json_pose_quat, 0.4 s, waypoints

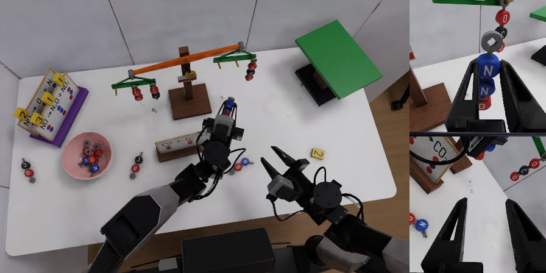R 257 -178 199, 87 43 -23, 47 -60 64, 37. L 406 -97 204, 92 -39 -4, -39 -92 0, 24. Camera 84 16 944, 32 -5 -95, -15 -99 0
{"right": {"position": [0.257, -0.178, 0.199], "rotation": [0.081, 0.650, 0.438, 0.616], "gripper": 0.037}, "left": {"position": [0.406, -0.097, 0.204], "rotation": [0.139, 0.705, -0.145, 0.680], "gripper": 0.024}}

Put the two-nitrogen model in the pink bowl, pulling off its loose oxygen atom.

{"right": {"position": [0.191, -0.102, 0.217], "rotation": [-0.128, 0.510, 0.580, 0.622], "gripper": 0.038}, "left": {"position": [0.319, -0.072, 0.233], "rotation": [0.343, 0.639, -0.352, 0.591], "gripper": 0.000}}
